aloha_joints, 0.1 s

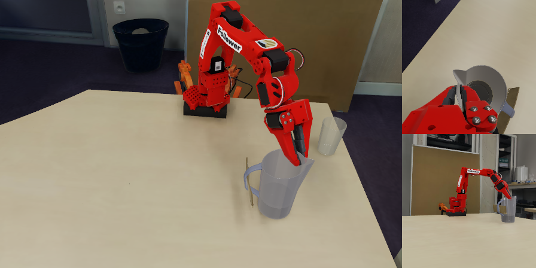R joints -32 12 -3 46 -86, 265 154 104, 49 32 -81, 55 -84 0, 3. Camera 686 35 483, -78 -5 -63, -9 100 3
[-0.551, 0.209, -0.052, 0.803, -1.509, 0.02]

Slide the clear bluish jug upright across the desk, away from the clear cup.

[-0.515, 0.192, -0.161, 0.929, -1.509, 0.00]
